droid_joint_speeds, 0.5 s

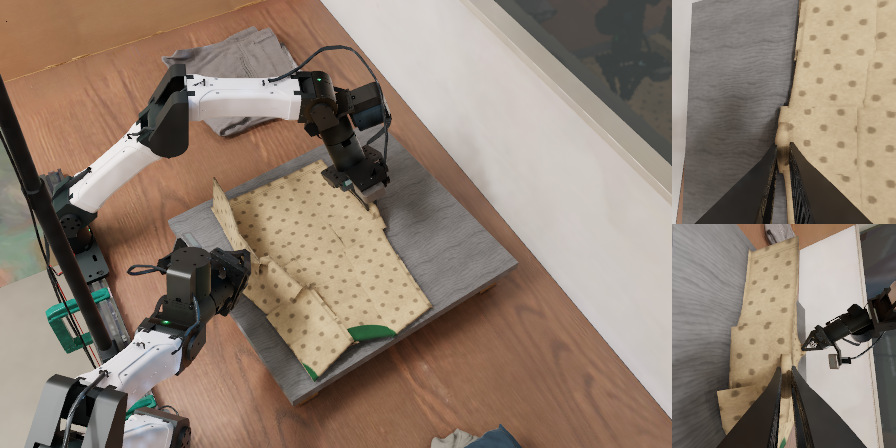R joints 48 58 19 17 8 -72, 241 -25 162, 73 57 -38, 43 4 90, 11. L joints -19 140 131 -61 23 66, 504 16 115, 18 -47 -86, -98 -7 -17, 12. Camera 26 -756 1221, 29 54 -79, 88 -47 0

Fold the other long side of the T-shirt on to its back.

[0.00, 0.00, 0.00, 0.00, 0.00, 0.00, 1.00, 0.00, 0.03, 0.05, -0.04, 0.01, 0.01, 1.00]
